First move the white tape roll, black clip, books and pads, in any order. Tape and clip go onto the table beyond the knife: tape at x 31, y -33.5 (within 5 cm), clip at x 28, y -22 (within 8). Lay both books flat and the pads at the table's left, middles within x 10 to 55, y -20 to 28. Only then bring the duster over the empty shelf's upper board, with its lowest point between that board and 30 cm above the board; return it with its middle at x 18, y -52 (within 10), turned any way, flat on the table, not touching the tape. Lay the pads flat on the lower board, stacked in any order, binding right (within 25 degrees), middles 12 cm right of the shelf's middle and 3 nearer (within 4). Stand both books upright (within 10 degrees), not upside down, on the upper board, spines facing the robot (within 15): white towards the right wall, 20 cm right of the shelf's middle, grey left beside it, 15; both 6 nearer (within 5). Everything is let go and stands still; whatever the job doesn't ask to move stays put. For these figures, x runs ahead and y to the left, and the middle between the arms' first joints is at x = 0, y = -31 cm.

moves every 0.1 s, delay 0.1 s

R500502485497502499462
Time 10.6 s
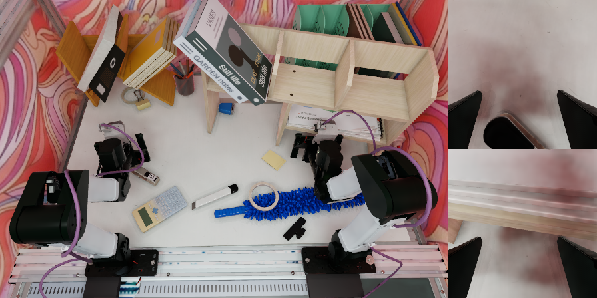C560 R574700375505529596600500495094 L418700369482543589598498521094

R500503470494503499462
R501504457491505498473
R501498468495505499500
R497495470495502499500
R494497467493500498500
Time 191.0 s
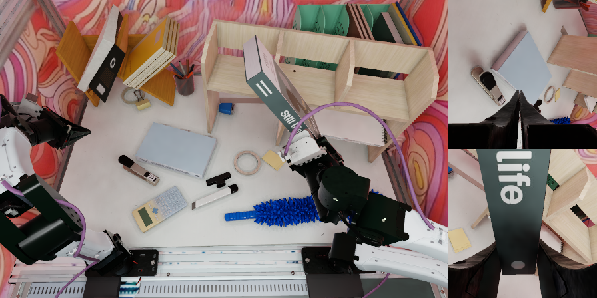C560 R554633335490506599580442512037 L400662361527564572560430539000

R526481496511500522490
R527481495512500524490
R518485496510499520490
R519483495512499522490
R518482495515498524490
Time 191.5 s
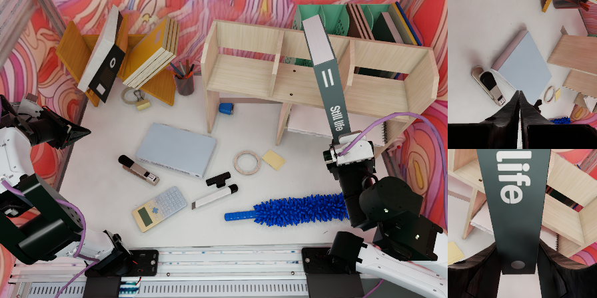C560 R569628332498494600591459500037 L400662361527564572560430539000

R522484494517499526490
R526483494519502528490
R520486496520502526490
R514491500519501523490
R506493502517498517490
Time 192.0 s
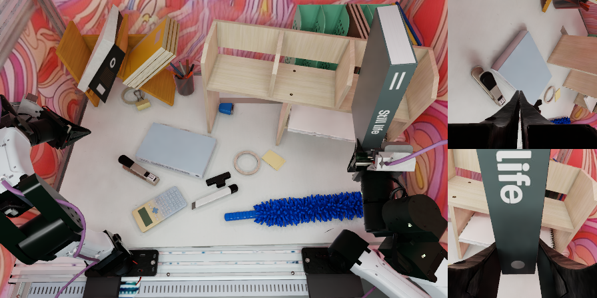C560 R581628330512482598597480484037 L400662361527564572560430539000

R501493503515496514490
R495491504514494512490
R493492504513493510490
R494492504513494509490
R496491503512495508490
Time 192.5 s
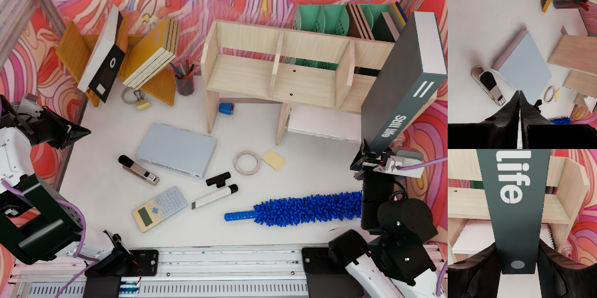C560 R587632332522478595597492476037 L400662361527564572560430539000

R496490502513496507490
R496488502513496507490
R497489502513496506490
R497486500512496505490
R495484499512495505490
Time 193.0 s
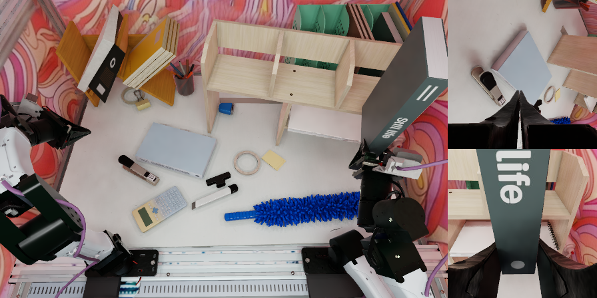C560 R589634333526477594596497473037 L400662361527564572560430539000

R491483499511494504490
R490483499511494503490
R491484499510494503490
R493485498510495503490
R495486498510496502490
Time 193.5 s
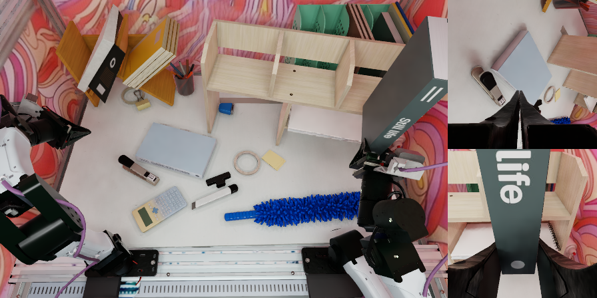C560 R588634333525475594596499473037 L400662361527564572560430539000

R494486498509496502490
R494486498509496502490
R494485499509496502490
R495485499509496502490
R495485498509496502490
R495485498509496502490
R494485499509496502490
R494486499509496502490
R494485499509496502490
R495485498509496502490
R495485498509496502490
R495485498509496502490
R495485499509496502490
R494485499509496502490
R495486499509496502490
R495487498509497502490
R496488499508497502490
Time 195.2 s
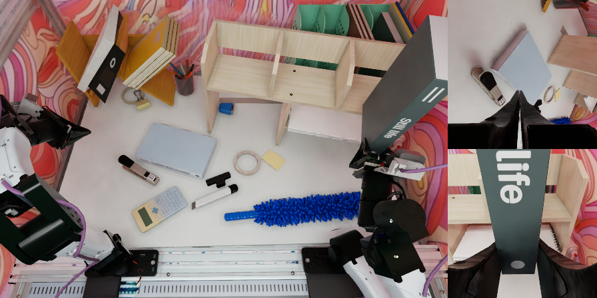C560 R588633333525474593597500474037 L400662361527564572560430539000

R496489498508497502490
R497488498507497502490
R496488498507497502490
R496489499507497502490
R496489499507497502490
R492479511511492502490
R485469523515486502490
R491469536514488501490
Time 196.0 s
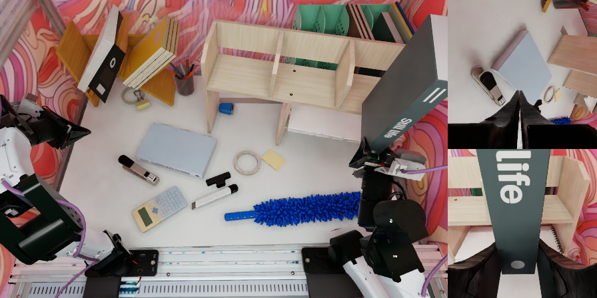C560 R588632335525472593597501475037 L400662361527564572560430539000

R492472542512489500490
R489473529512489499490
R493468526514491499490
R498462525515493498490
R504460531515496498490
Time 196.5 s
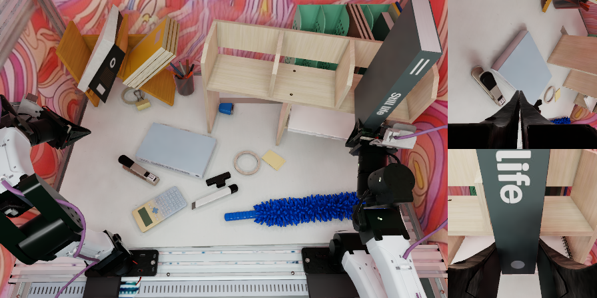C560 R590635350520477595598500479037 L400662361527564572560430539000

R507461537513497498490
R501459526514496498490
R501459519515497498490
R502458514517499498490
R503465512516499498490
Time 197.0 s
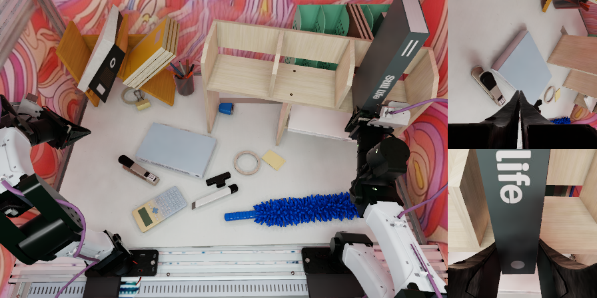C560 R593639365520483596598499479037 L400662361527564572560430539000

R503475510513500499490
R502478504513500499490
R500480501513499499490
R499481499512499499490
R499486497509499499490
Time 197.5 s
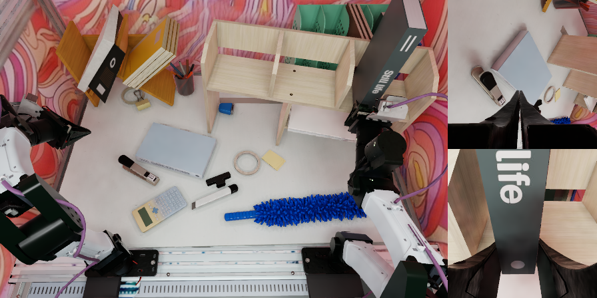C560 R595641369521482596598499479037 L400662361527564572560430539000

R499488497507499499490
R499490497506499499490
R499493497505499499490
R499496497504499500490
R499499498503499500490
R499502498502499500490
R499502498
R499502498
R499501498
R499501498
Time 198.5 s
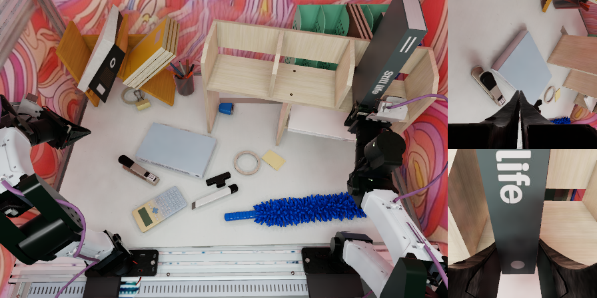C560 R595641369521482596598499479037 L400662361527564572560430539000

R499501498
hold
hold
hold
hold
hold
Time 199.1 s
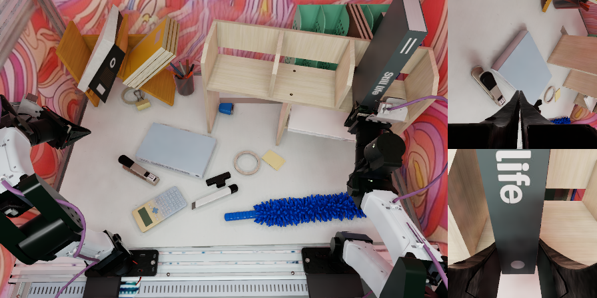C560 R595642369521481596598499479037 L400662361527564572560430539000

hold
hold
hold
hold
R499500500500500500525 L500500500500500500540
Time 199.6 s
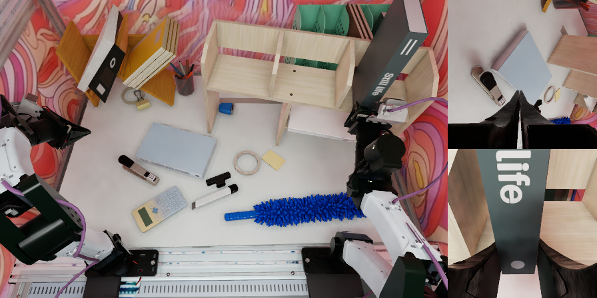C560 R595642369520480596598499479037 L400662361527564572560430539000

R499500500500500500525 L500500500500500500540
R499500500500500500524 L500500500500500500540
L500500500500500500523
L500500500500500500518
L500500500500500500510
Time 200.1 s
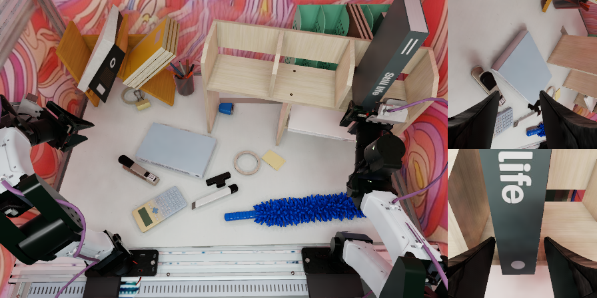C560 R595641369520480596598499479061 L400662361527564572560430539059

hold
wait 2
R501509488496502500500 L506502502502506501500
R500518476492503500500 L512504505503512502500
R498519465491504500500 L517508507504516502500
R497518461491504500500 L520510509504518501500
